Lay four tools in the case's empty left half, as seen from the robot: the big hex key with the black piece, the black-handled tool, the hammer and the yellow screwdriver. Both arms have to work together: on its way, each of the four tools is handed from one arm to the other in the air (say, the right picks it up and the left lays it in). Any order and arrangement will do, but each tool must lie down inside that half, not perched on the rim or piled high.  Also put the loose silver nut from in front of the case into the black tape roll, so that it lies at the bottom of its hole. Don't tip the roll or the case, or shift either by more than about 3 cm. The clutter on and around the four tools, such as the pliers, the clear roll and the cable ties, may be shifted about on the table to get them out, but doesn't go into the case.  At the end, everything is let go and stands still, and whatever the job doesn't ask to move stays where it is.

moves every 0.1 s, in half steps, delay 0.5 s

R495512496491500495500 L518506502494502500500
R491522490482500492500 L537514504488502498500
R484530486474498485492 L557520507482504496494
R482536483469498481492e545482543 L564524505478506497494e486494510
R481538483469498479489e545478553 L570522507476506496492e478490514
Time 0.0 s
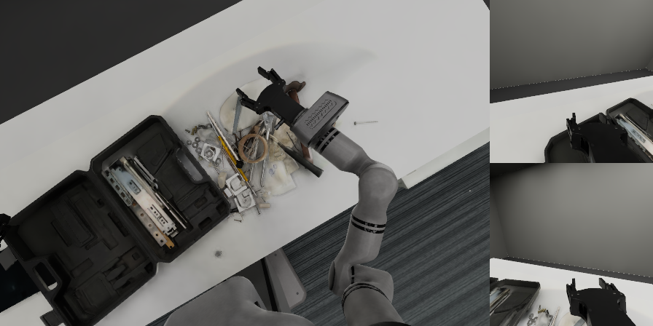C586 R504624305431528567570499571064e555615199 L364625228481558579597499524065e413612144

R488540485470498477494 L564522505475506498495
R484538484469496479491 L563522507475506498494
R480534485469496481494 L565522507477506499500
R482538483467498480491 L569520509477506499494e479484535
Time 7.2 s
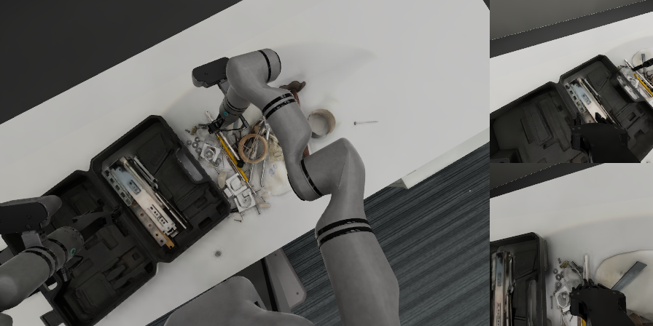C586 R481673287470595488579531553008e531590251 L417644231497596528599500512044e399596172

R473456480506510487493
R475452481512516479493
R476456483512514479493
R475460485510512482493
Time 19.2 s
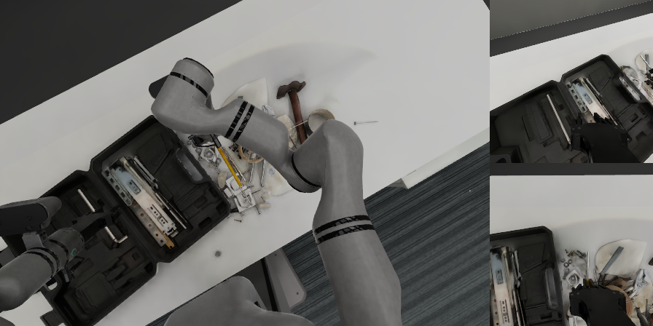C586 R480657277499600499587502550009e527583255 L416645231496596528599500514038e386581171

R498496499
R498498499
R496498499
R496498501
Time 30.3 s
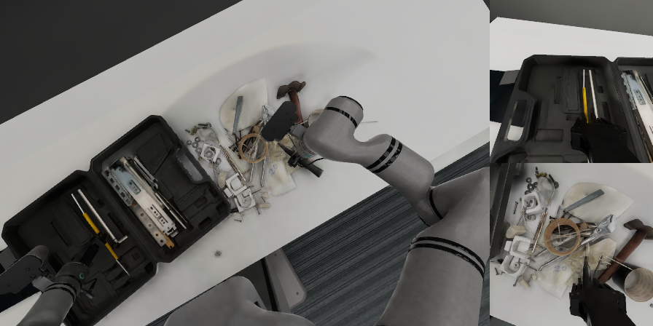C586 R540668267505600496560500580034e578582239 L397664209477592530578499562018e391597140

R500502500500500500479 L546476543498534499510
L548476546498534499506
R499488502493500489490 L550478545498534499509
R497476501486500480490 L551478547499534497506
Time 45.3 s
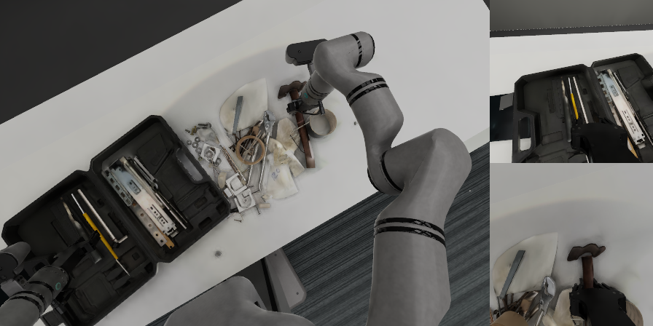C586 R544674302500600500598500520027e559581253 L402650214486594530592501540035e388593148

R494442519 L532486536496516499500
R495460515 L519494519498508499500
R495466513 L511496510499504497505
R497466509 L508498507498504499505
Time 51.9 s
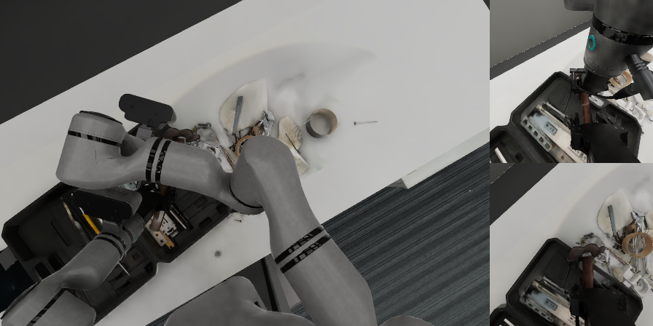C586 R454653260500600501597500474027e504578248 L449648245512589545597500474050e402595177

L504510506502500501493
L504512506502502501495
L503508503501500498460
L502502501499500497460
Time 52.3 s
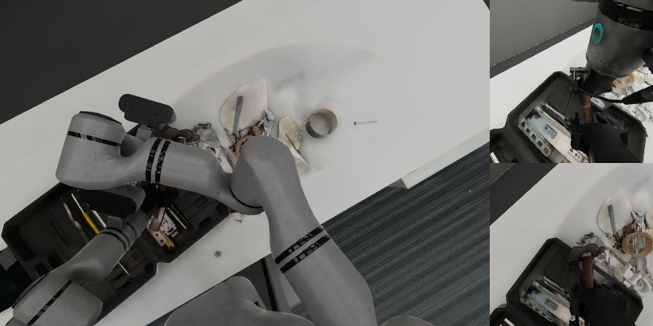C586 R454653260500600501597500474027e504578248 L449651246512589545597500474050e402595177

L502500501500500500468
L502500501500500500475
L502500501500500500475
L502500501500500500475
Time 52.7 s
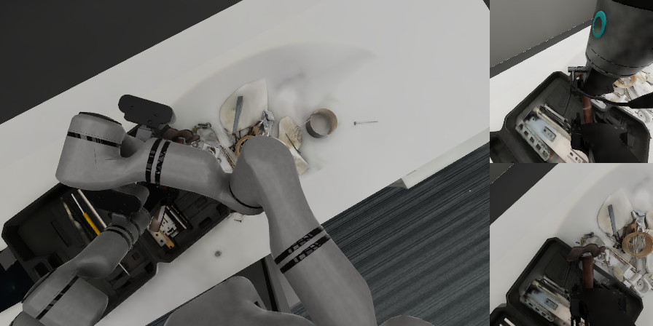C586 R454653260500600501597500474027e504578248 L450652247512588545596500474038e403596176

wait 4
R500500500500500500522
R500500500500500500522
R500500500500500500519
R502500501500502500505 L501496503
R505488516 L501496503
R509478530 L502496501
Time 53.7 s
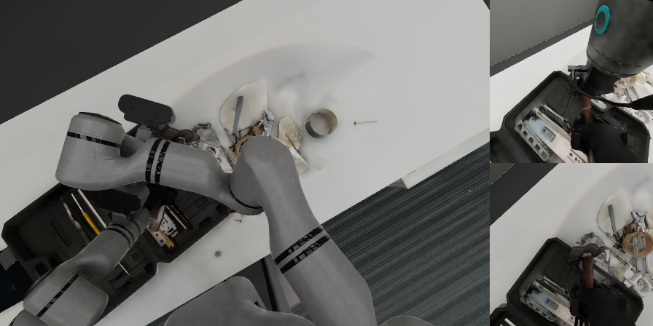C586 R454653260500600501597500474027e504578248 L450653247512588545597500474026e403596177

R518468540498500499500 L501496503
R524464536498496499500
R532480500496488499500 L486498493500494500490
R536500464492480499500 L472498482502488501490
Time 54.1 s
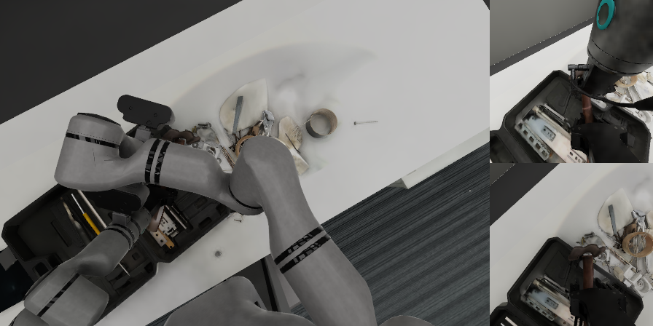C586 R453652260500600501597501475047e504577248 L450653247512589544597500474025e403596177

R538514443489478496500 L453500471502480501490
R540516444491478497500 L443502463500476500490
R533514440491478497500 L437502462500476500490
R533514440491480497500 L437500462500476500490
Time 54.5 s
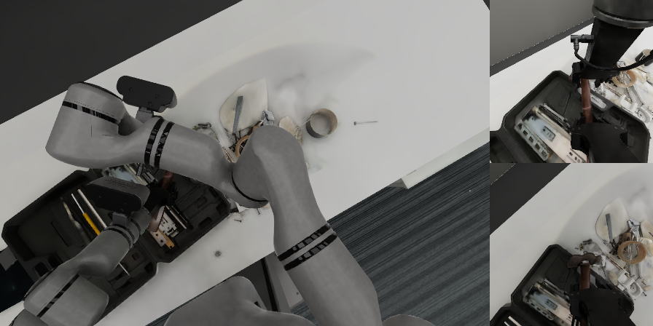C586 R457646265500600499598500478047e506574250 L450653247512589545597500474025e403596176

R526514437491478497500 L437500462499476502490
R526514435491478497500 L437500462499474502490
R523514434488476498500e511510499 L439500462502474501490
R523514434488474498500e508504501 L437500462502476501490
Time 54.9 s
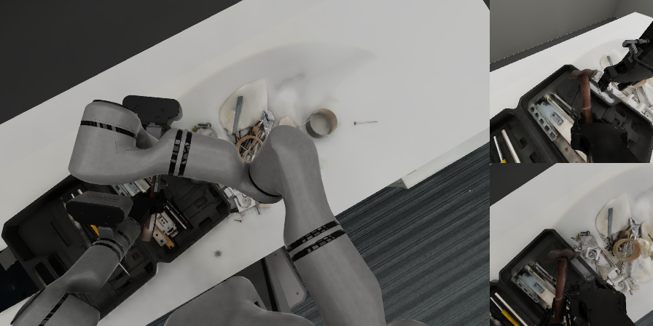C586 R463647254502600493600498495047e511579251 L441653241506588546599499488025e400598169

R517510438490476499500 L438500460500476500490
R516510436491476497500 L438500460500474500490
R517512432489476496500 L437500462499474502490
R517512432491476497500e495502496 L437500462499474502490
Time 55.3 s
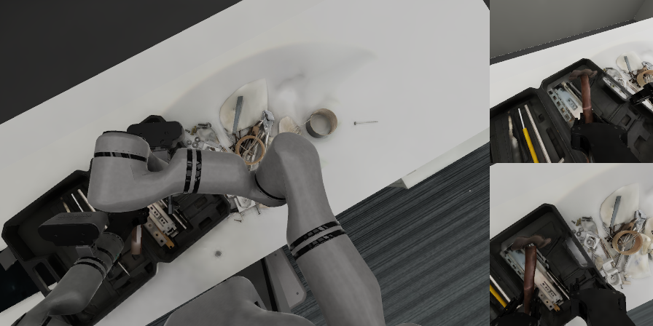C586 R468650241505599487599496512047e514584250 L429653233498589547600500505025e397600160

R516512434491476497500e494498498 L437498462500476500490e502504450
R511510436490478499500 L438498460500476500490e503504448
R512510434490476499500 L441500457499474502490
R513510431490476499500 L440500458499474502490
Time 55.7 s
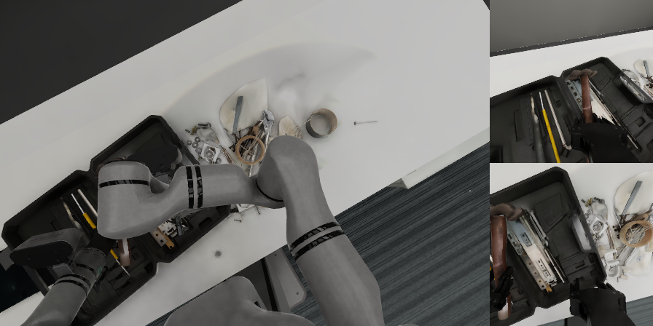C586 R472652226510598481595497532047e513586249 L416653224489589545597500525025e395600149

R514514433490476499500e484498492 L438500460502474501490
R514516433490476499500e481494494 L438500460502474501490
R510516453494486500493 L440500458500476500490
R508520465498494499492 L441498461499476502490
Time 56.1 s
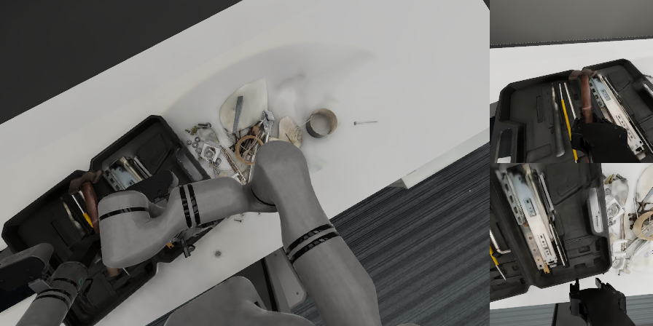C586 R475654215515596477589497546047e512587247 L405653217482589543592500539025e395601141

R508520477500500500490 L444508460499476502490
R506518481500502500494e501496504 L447518458499476502490
R503512492e499486510 L465514473500484500490
R499502502 L482522483502494501490
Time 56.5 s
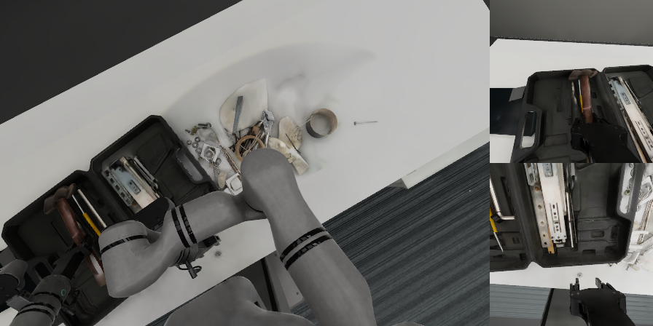C586 R478656202520594473580500560047e509587245 L394653209475589539584500555025e395600132

L491532490
L489536482
L492522491501500503490
Re496480511 L496518494
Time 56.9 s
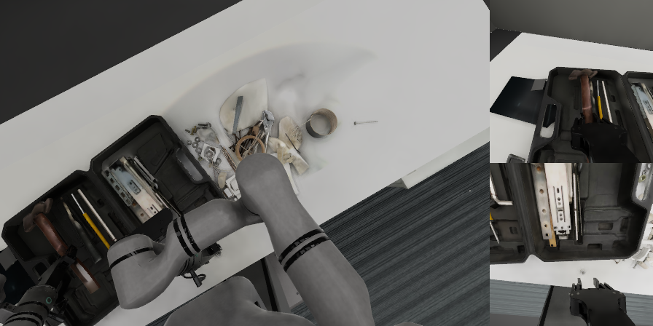C586 R480660197521594473579500562037e508588244 L384656201469589534574500567025e397599125

Re495478513 L499518497
R497500503 L497516497
L496512499
L498510499
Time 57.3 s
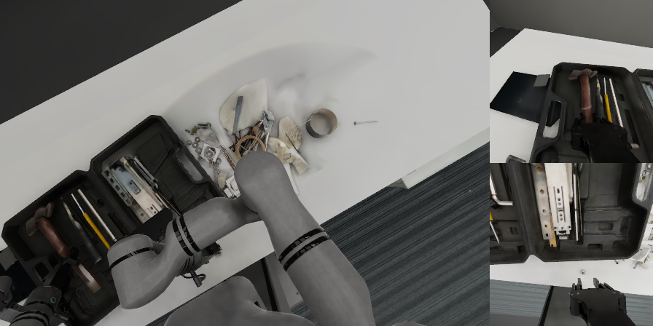C586 R479660197521594473579500562036e508587245 L381661199468588534573500568025e400599120

L498510499
Re497484508 L500510500
Re497482509 L498512499
L499508502
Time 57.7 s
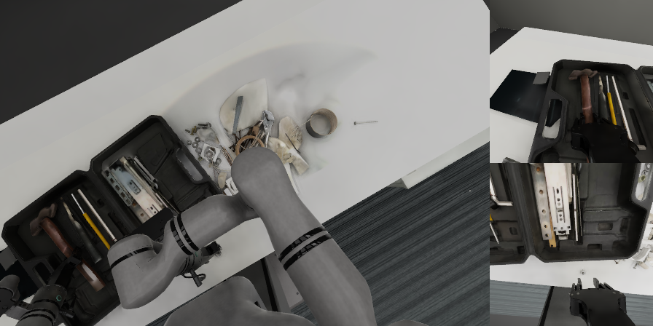C586 R480660197521594473579500561036e507584246 L381665198467588535573500568025e402599118

hold
Le492494497
Le492492497
hold
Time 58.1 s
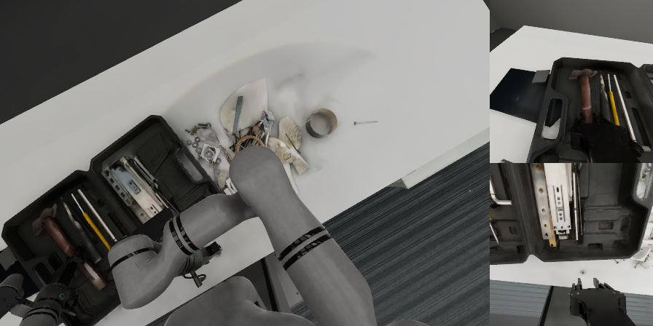C586 R480660197521594473579500561036e507583246 L381667198467588535573500568025e403600117

hold
hold
hold
R506516494 L498498499502500501514
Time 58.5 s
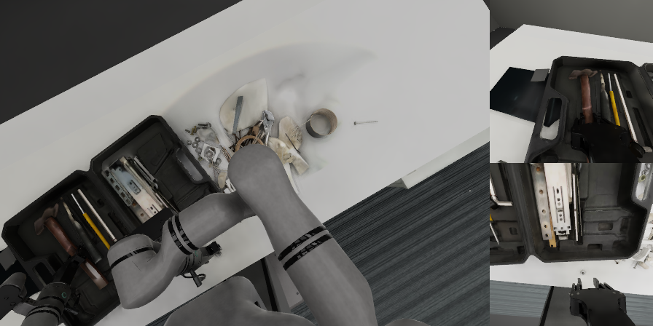C586 R479660197521594473579500561036e507582247 L381668198467588535573500568025e403600117

R514534490 L500498500502500501511
R517544482 L499500497500500500509
R513548481 L502504494
R508542482 L501486496
R507536486 L501466496
R506528487e499500497 L495450502493500496500
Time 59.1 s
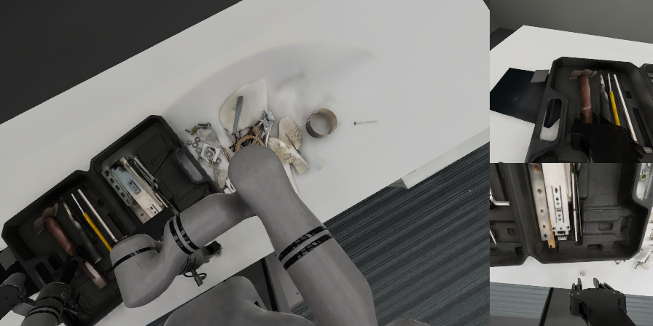C586 R480662197521594474579500561036e507583247 L381668198467587536573500568030e402599117

R505522491e496494501 L492446504489500490500
R499510497500500500464 L499442510485502488505
R498506499500500500464 L510446508484504486505
R501504498500498500477 L516452508479508482516
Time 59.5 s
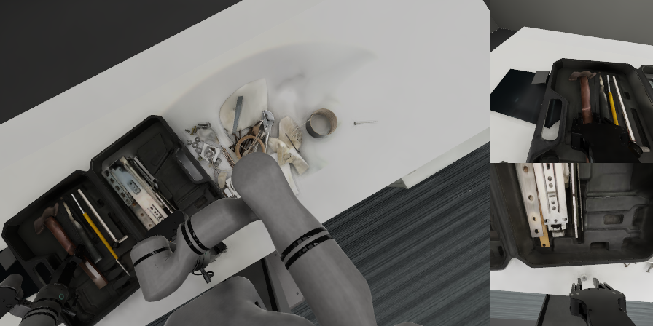C586 R483671194521594474579499561036e509588245 L381665199467587536573500568035e401598118

R501502498499498502485 L520456503475510481514
R501502498499498502485 L520462505478510484516
R501502498500500500485e494486506 L518468502484508486510
R497490503e489478509 L515478499487506489510
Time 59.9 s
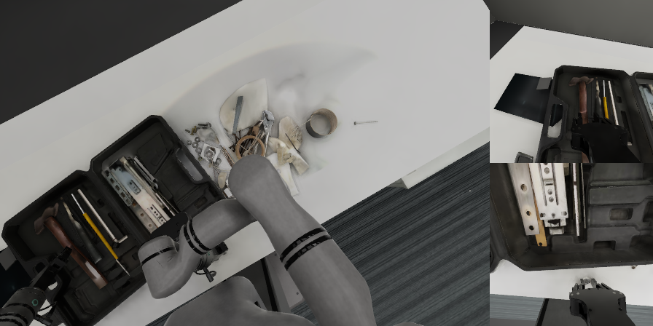C586 R484675193521594473580500561020e509588245 L381654200474592529573499568037e391593128

R492476510 L513482498488506492506
R489456513 L507490498493504496500
R489448513 L501496496e488478498
R492464512 L500502494e488478492
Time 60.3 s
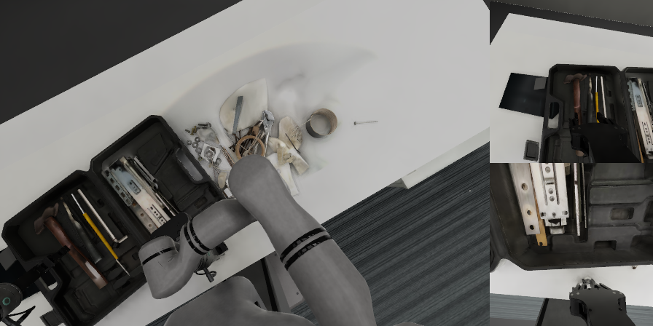C586 R484675192521594473579500561016e509587245 L384646201486598517577500564056e383586141

R494472511 L499502496
R496470507 L501502496
R494470506 L502502494
R496476507 L502502494
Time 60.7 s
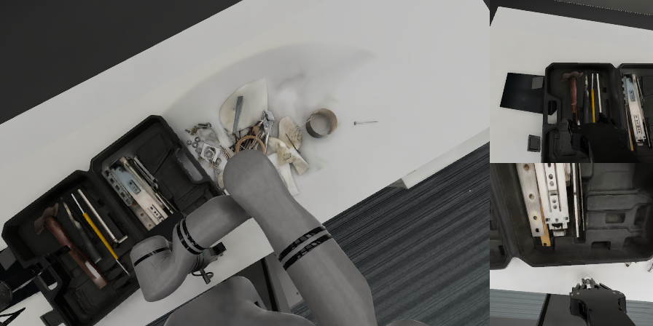C586 R482669194521594473580500561016e507583247 L386642202491599512579500561063e381583147

R498484506 L502502494
R499486504 L502502494e495488496
R497486501 L502502494e493486496
R497486503
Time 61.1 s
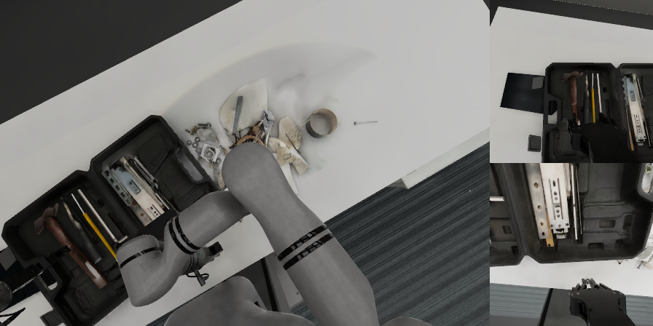C586 R481662196521594473580500561016e506579248 L386642202491599512579500561063e380580146

R497486503
R497486503
R497490501
R499494502
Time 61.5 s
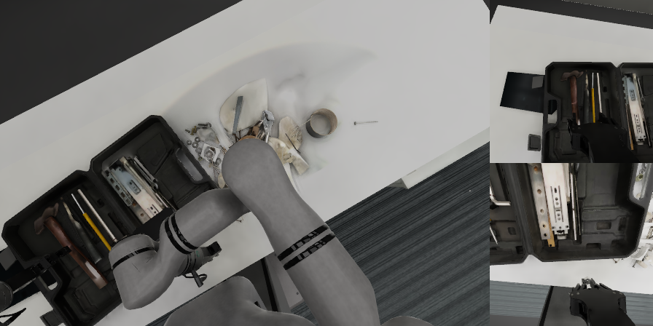C586 R480659197521594473579500561016e506577249 L386643201492599511579500562063e379579146

hold
hold
hold
hold
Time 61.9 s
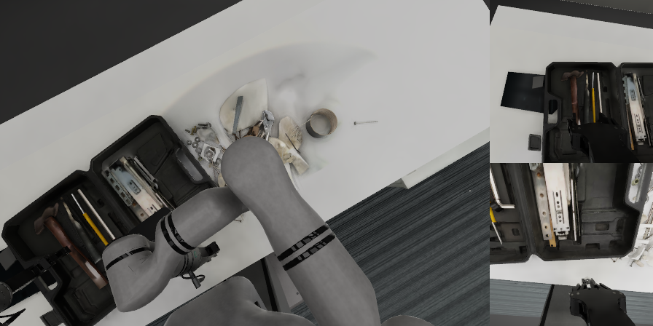C586 R480657198521594473580500561016e506576250 L386643201492599511579500562063e379579145

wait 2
R509498516
R516496533502504501490
R524496555504510501490
R527496562506510502490
R530496567506510502490
R530496567506510502490
R532496568506510502490
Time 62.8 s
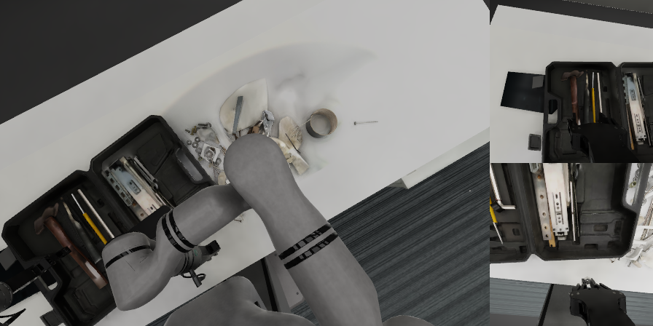C586 R480656200520594474579500561016e507575251 L386643201492599511579500561063e379579145

R532496566506510502490
R535496565506512502490
R537496565506512502490
R539498564506510502490
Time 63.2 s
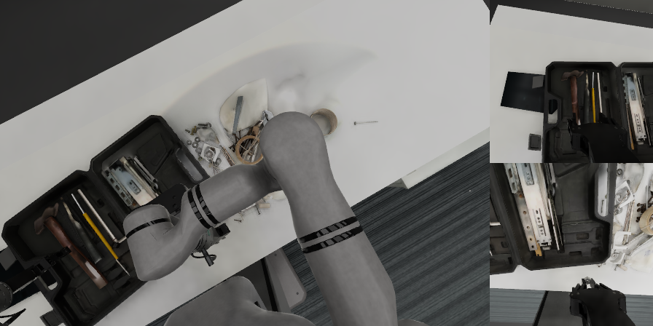C586 R486655212518595475583499556016e517572257 L386643201492599511579500561063e379579145

R540498562506510502490e566496504
R543500559506512502490e567496502
R546500556506512502490
R546500556506510502490
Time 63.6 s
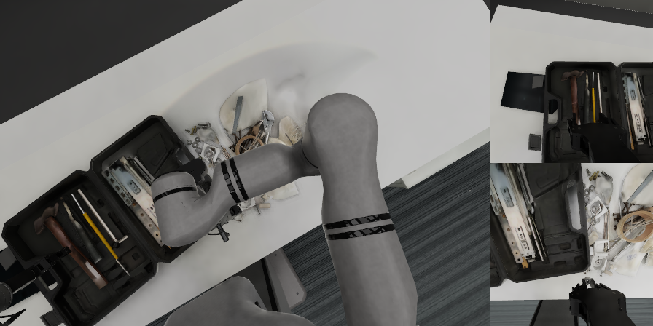C586 R492654224515596478586498550016e529569260 L386643201492599511579500561063e379579145

R548500557506510502490
R551502554506512502490
R551502554506512502490
R555502550506510502490
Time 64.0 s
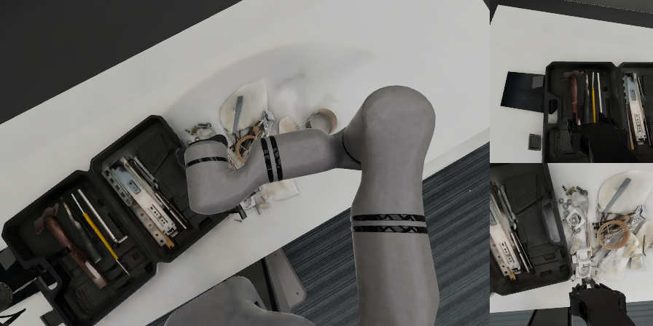C586 R500653236512597481590498544016e542567261 L386643201492599511579500561063e379579145

R555502550506512502490
R557502549506512500490
R557502549506512500490
R557504549506510502490e549498474
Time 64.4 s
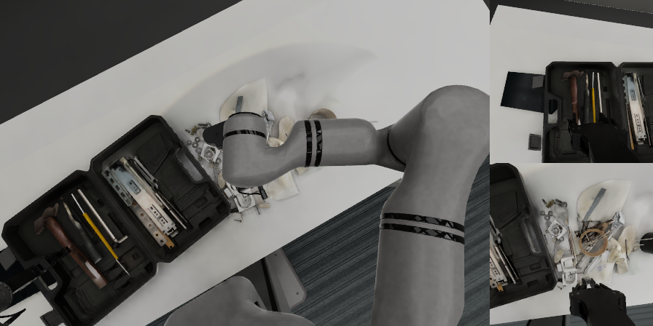C586 R510653247509598484592498539016e554564260 L386643201492599511579500561063e379579145

R557504549506512502490e547500474
R561504544504512499490
R558502545506512502490
R556502547506512502490
